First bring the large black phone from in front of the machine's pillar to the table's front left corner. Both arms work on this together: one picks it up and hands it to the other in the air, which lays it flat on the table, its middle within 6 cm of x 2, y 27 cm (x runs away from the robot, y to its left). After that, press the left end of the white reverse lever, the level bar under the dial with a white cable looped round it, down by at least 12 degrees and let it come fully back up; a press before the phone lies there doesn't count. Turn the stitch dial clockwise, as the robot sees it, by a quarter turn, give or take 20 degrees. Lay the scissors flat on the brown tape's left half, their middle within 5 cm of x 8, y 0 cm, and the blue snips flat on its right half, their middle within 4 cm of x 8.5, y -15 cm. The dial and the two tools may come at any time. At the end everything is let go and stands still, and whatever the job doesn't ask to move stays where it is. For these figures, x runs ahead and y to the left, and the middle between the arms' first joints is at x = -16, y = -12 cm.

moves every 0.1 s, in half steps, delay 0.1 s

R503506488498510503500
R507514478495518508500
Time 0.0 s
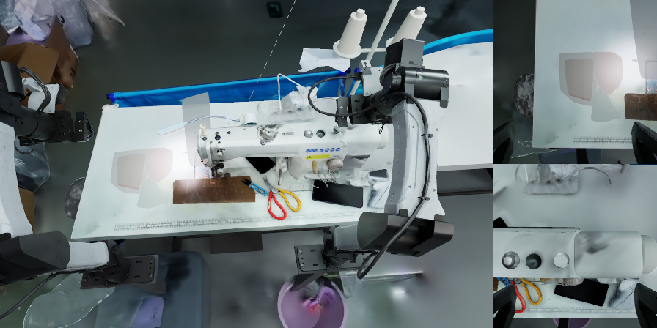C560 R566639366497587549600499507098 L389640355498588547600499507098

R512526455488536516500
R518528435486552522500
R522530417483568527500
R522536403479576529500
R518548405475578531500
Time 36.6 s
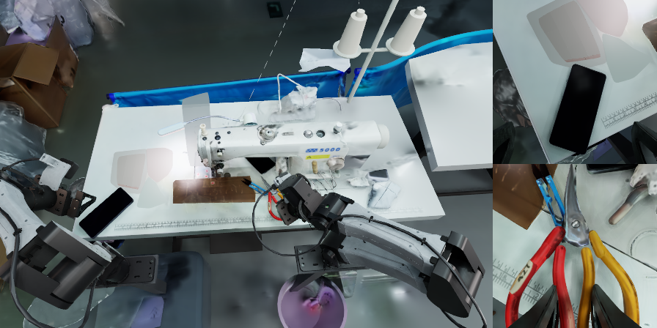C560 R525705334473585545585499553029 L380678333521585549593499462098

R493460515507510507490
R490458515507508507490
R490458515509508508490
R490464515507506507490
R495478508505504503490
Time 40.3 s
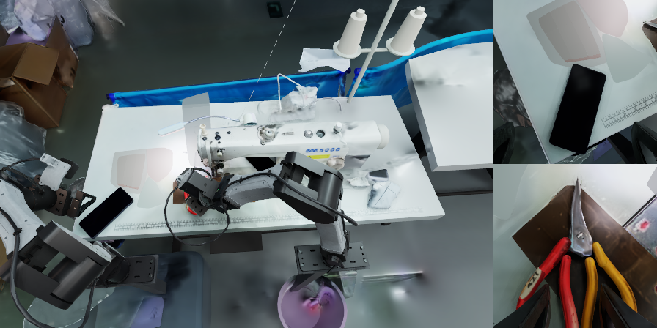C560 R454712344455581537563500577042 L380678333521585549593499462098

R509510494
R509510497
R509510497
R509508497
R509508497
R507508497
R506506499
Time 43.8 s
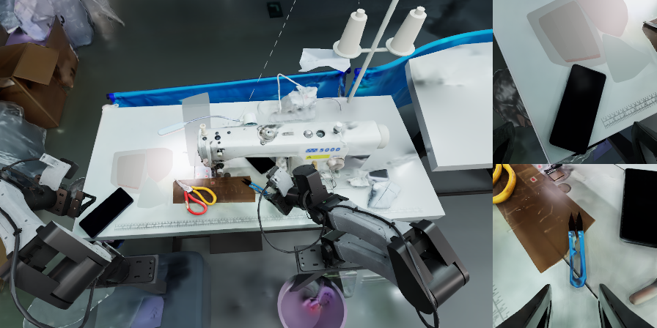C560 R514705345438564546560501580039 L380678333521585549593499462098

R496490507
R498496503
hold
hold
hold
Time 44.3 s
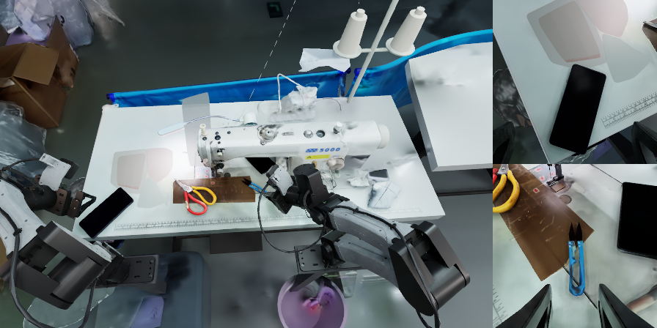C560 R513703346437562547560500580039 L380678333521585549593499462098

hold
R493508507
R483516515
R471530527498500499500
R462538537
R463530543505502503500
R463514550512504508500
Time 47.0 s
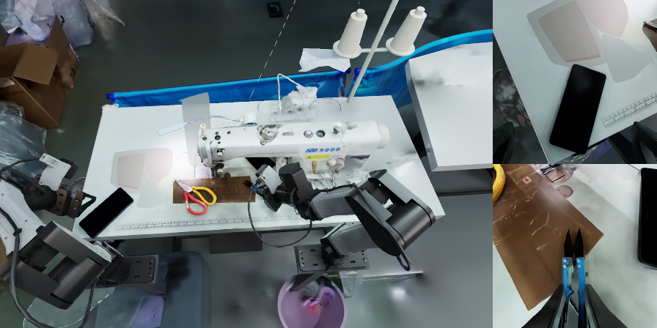C560 R507712349438565544559501581018 L380678333521585549593499462098

R491464503507498507490
R487466509509498508490
R485466512511498509490
R483464515511498509490
R483462515512498510490
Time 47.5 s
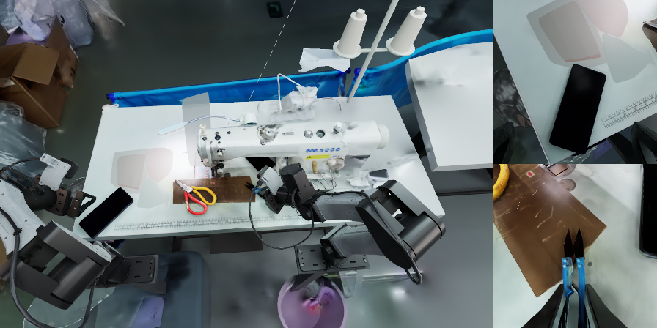C560 R508712347440568542559502580018 L380678333521585549593499462098

R480460516512498510490
R483464515512498510490
R487474513509498508490
R493486507507498504490
R495488508505498503490
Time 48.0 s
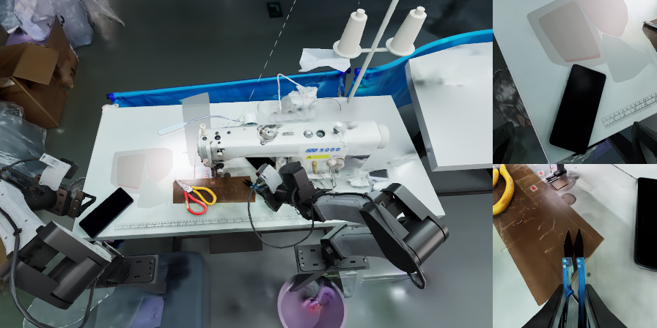C560 R506709349438565544559501581018 L380678333521585549593499462098

R495488508505500503490
R494490506505498503490
R496494502
hold
hold
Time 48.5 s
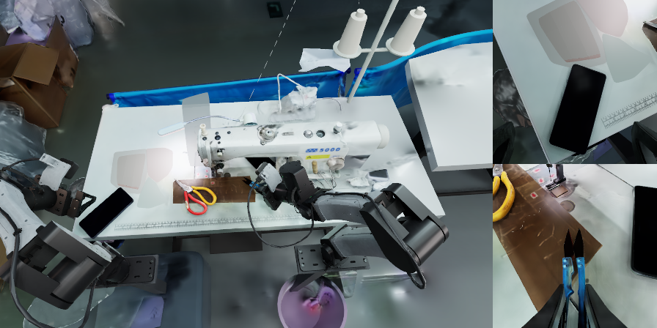C560 R506707350437563546559500581018 L380678333521585549593499462098

hold
hold
hold
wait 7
R480504494
R458504487
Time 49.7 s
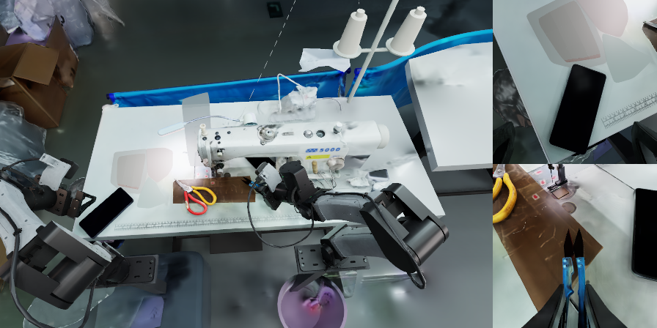C560 R505707349436563545558500581018 L380678333521585549593499462098

R439508487
R433512497498510499490
R449516517500518500490
R466520528502520501490
R486524534503520502490
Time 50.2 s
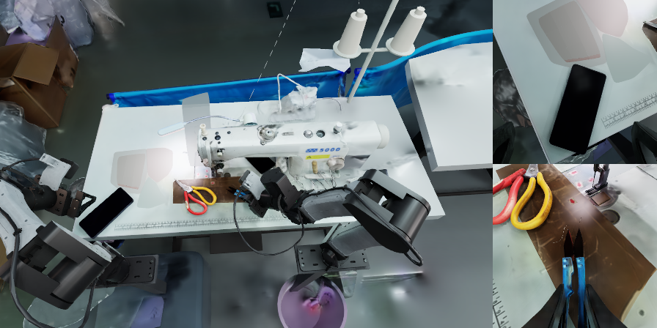C560 R493710344434564540552501585018 L380678333521585549593499462098

R493524533503518502490
R494512527505514503490
R496502521503512502490
R500500519502510501490
R502504516500510500490
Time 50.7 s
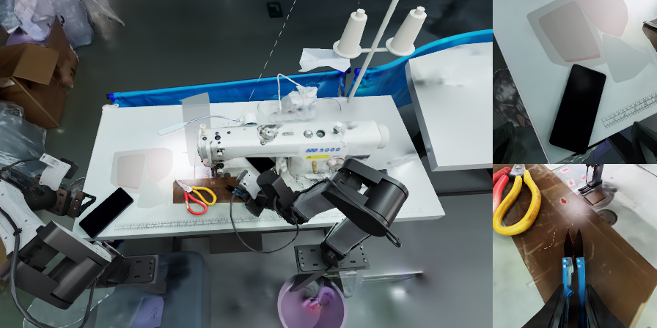C560 R491713346435563542555500584018 L380678333521585549593499462098

R503504514500510500519
R501504513500510500519
R504506512499510497514
R505506508499506497500
R503506502
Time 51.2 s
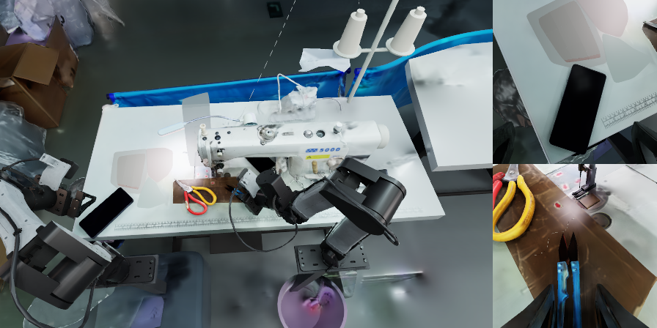C560 R491713348436562545557500582035 L380678333521585549593499462098

R504506498
R503504499
R501502498
R502502497
R501502498
hold
hold
hold
hold
hold
R500502496
R500502496
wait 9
R509484494
R515466488
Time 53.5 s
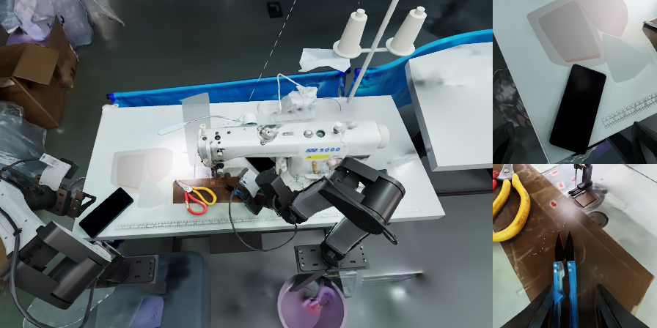C560 R492713348437563545558500581035 L380678333521585549593499462098

R520436477498500499509
R523424467498502496509
R524422451490502489524
R523422446486504481520
R523426446482508476528
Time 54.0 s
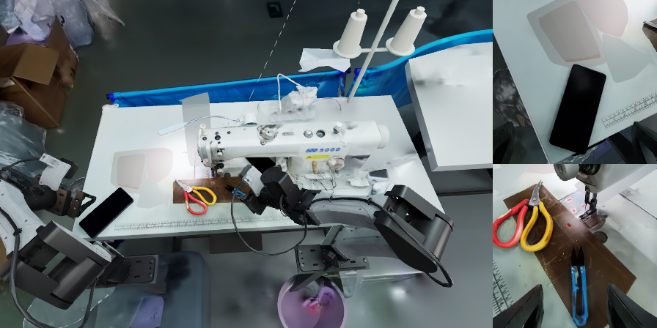C560 R492697342434560545556500583058 L380678333521585549593499462098

R528438445481512474519
R535460453481514474519
R537474464483514475511
R535482479487516480512
R527478484493514486507
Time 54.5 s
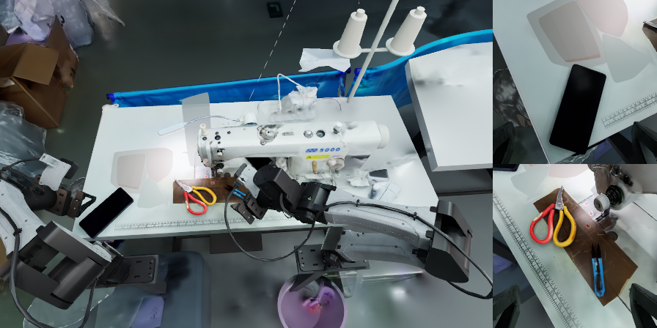C560 R493683332440569540555500583092 L380678333521585549593499462098

R520484494495512492500
R516486501499510497500
R512488508500510500500
R508484510502508501500
R503482509502508504500
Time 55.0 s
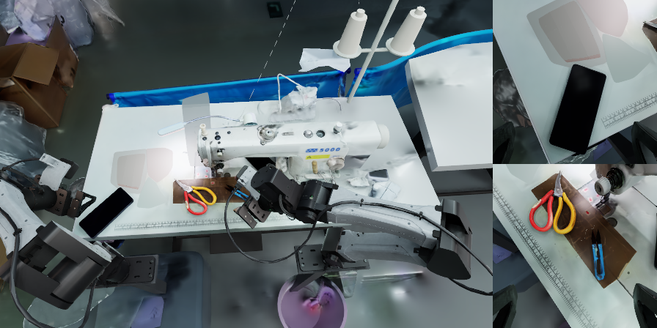C560 R495682330445575538557500582097 L380678333521585549593499462098

R502482511502508504500
R501482510502506504500
R500488507
R501494503
hold
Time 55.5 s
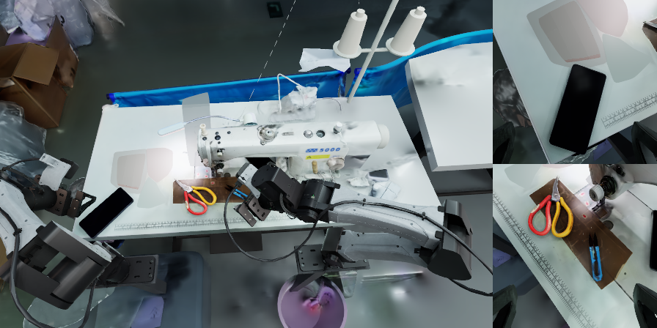C560 R495680330445573540559500581097 L380678333521585549593499462098

hold
hold
hold
hold
hold
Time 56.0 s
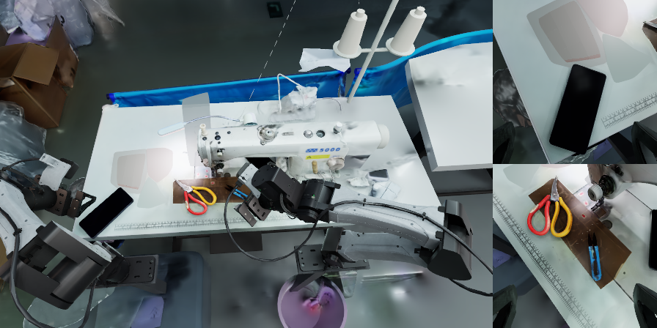C560 R495680331445573540559500580097 L380678333521585549593499462098

hold
hold
hold
hold
hold
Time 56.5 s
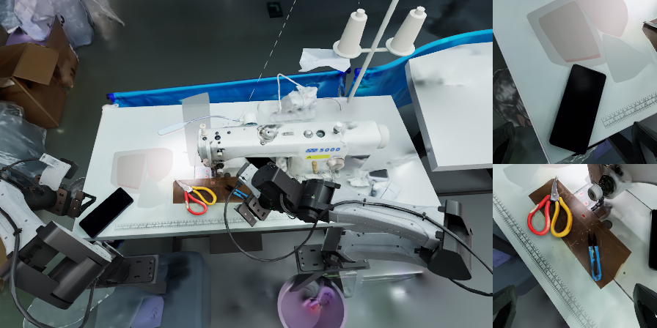C560 R495680331445573540559500580097 L380678333521585549593499462098

hold
hold
hold
hold
hold
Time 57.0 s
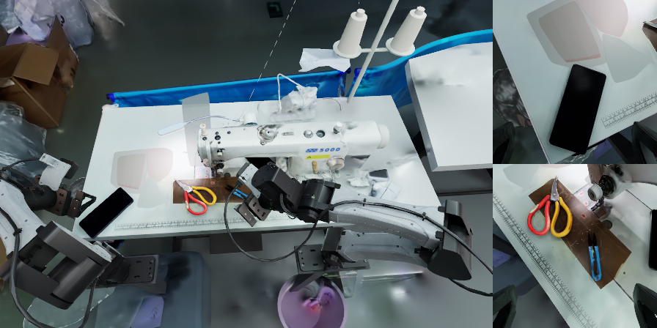C560 R495680331445573540559500580097 L380678333521585549593499462098

done
